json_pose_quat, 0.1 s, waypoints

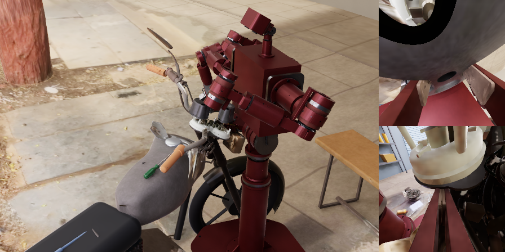R 122 -118 905, 71 65 -25, 68 -74 0, 0. L 187 -92 1087, -34 -27 -90, -14 -93 33, 41. Camera 876 1676 1980, -27 -84 -47, -95 31 0
{"right": {"position": [0.122, -0.118, 0.905], "rotation": [0.220, -0.737, -0.288, -0.571], "gripper": 0.000}, "left": {"position": [0.187, -0.092, 1.087], "rotation": [0.155, 0.969, -0.100, -0.162], "gripper": 0.041}}

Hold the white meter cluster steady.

{"right": {"rotation": [0.220, -0.737, -0.287, -0.571]}, "left": {"position": [0.185, -0.091, 1.077], "rotation": [0.154, 0.969, -0.100, -0.162], "gripper": 0.000}}
